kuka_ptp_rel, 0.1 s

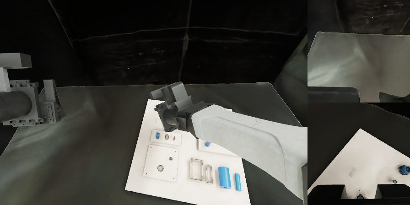R joints 23 99 60 -13 0 0, 373 -93 39, 57 23 -79, 38 -92 0, 11. L joints -1 73 72 -43 -1 1, 334 249 215, 73 1 -69, -1 -100 -2, 74. Camera 86 -31 546, 63 -3 -78, -7 -100 -2

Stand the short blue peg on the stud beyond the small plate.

R: PTP_REL {A1 -0.04, A2 0.03, A3 0.10, A4 -0.07, A5 -0.02, A6 -0.03}
R: GRIP(0.0)
